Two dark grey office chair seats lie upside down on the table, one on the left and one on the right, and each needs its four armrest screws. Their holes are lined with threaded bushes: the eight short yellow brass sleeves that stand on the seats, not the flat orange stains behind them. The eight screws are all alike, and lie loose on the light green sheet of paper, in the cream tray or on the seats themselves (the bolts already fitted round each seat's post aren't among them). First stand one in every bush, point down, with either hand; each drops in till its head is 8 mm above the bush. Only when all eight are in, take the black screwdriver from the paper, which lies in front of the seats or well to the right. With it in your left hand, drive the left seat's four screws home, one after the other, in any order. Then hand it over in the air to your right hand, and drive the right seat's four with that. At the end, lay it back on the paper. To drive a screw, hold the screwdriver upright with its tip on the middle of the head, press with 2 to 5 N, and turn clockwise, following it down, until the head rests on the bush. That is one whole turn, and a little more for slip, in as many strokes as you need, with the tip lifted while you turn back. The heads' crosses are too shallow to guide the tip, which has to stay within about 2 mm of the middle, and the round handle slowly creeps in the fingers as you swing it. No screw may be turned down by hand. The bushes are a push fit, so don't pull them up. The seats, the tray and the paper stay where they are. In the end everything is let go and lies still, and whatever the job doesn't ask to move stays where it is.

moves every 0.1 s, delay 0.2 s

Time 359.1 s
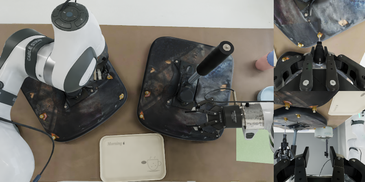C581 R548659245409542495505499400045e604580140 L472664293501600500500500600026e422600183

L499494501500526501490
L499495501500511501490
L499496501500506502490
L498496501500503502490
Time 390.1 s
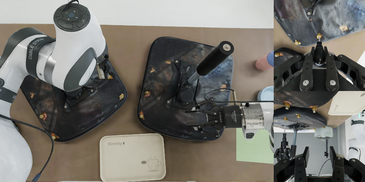C581 R548659244409542495505499400045e604580140 L471665294500600500474500597026e421601185

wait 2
L500501499
hold
L500502499
L500502499
L500502499
L500502499
L500502499
L500502499
L500502499
L500502499
L500502499
L500502499
L500502499
L500502499
L500502499
L500502499
L500502499
L500502500
L500502500500502500490e500500500
L500502500500506500490e500500500
L500502500500512500490e500500500
L500502500500518500490e500500500
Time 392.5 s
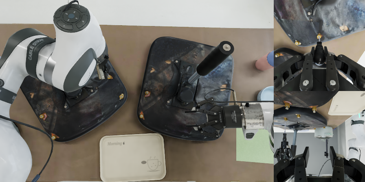C581 R548659244409542495505499400045e604580140 L471666293500600500475500597026e421601184

L500502500500524500490e500500500
L500502500500529500490e500500500
L500501500500533500490e500500500
L500501500500535500490e500501501
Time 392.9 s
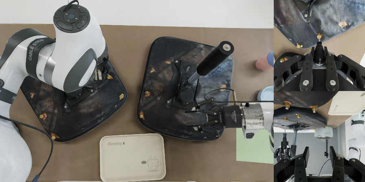C581 R548659244409542495505499400045e604580140 L471666293500600500493500600026e421600184

L500501500500537500490e500501501
L500501499500537500490e500501501
L500501499500537500490e500501501
L500500499499535500490e500501501
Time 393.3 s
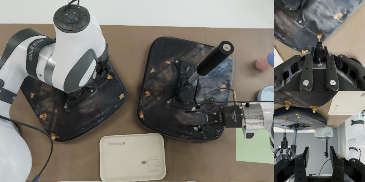C581 R548659244409542495505499400045e604580140 L471666293500600500529500596026e421600184

L500500500499532500490e500501501
L500500500499527500490e500501501
L500500500499521500490e500501501
L500500500499515500490e500501501
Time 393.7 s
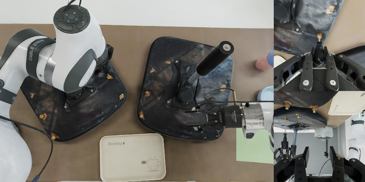C581 R548659244409542495505499400045e604580140 L471666293500600500560500580026e420600184

L500500500499509500490e500501501
L500500500499505500490
hold
hold
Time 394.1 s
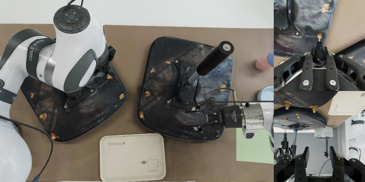C581 R548659244409542495505499400045e604580140 L471666293500600500571500570026e420600184

hold
hold
hold
L500500500500501500490e500501501
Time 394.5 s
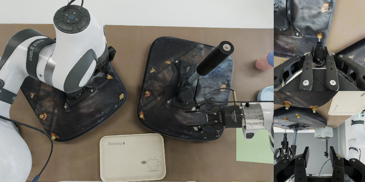C581 R548659244409542495505499400045e604580140 L471666293500600500573500569026e420600184

L500500500500505500490e500501501
L500500501500511500490e500501502
L501500501500517500490e501502502
L501500501500523500490e501502502
